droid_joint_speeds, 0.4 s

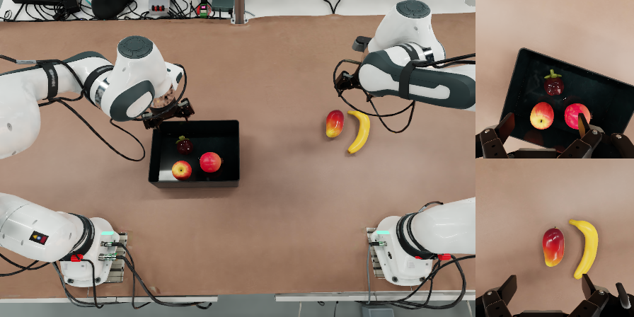R joints 11 -11 9 -140 2 130 33, 427 -363 224, 0 -1 -100, -24 -97 1, 89. L joints -21 -14 -22 -142 -6 130 -58, 329 226 227, 0 0 -100, 34 -94 0, 89. Camera -81 14 1040, 34 1 -94, -1 -100 -1

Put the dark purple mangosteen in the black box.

[0.00, 0.00, 0.00, 0.00, 0.00, 0.00, 0.00, 0.00, 0.01, 0.00, -0.01, 0.00, 0.00, 0.00, 0.00, 0.00]
